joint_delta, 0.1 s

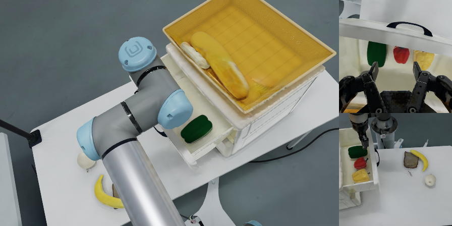R joints 124 -85 -93 -91 85 -104, 466 128 353, 5 -8 -100, 68 74 -2, 68. Camera 149 0 1053, 39 16 -91, 6 -99 -15

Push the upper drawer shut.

R516502496490493496499
